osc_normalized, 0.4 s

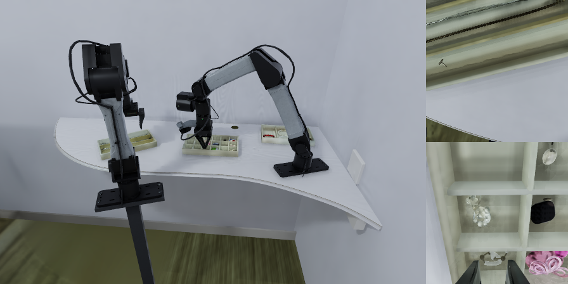R 205 18 37, -1 -2 -100, 95 -32 0, 19. L 268 312 120, 7 0 -100, 2 -100 0, 97. Camera -669 202 561, 84 -21 -50, -24 -97 0

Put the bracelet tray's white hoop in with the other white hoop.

[0.002, -0.013, 0.143, 0.029, -0.006, 0.001, 0.55, 0.000, 0.000, 0.000, 0.000, 0.000, 0.000, -1.00]
